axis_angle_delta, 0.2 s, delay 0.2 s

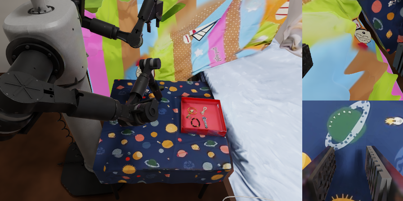R 460 93 39, 33 7 -94, 25 -97 2, 28. L 457 395 359, 0 2 -100, -69 -72 -2, 80. Camera 323 -766 866, 7 71 -70, 99 -10 0

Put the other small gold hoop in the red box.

right position: -5.5 4.7 -1.2; rotation: 0.74 -0.60 0.31 1.9; gripper: 2.7
left position: 0.0 0.0 0.0
